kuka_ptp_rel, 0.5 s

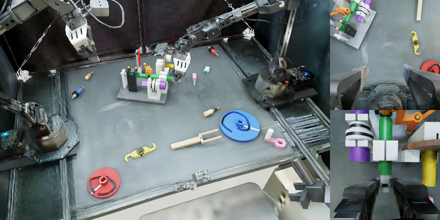R joints -16 7 19 -2 49 12, 112 -66 97, 10 24 -96, 90 -43 -1, 16. L joints 6 -33 8 -2 93 4, 18 239 352, -1 -38 -92, -100 0 1, 50. Camera -712 228 864, 64 -19 -74, -29 -96 0

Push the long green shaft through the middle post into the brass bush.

R: PTP_REL {A1 -0.14, A2 0.73, A3 -1.15, A4 0.06, A5 0.41, A6 -0.19}
R: GRIP(0.0)
L: GRIP(49.6)
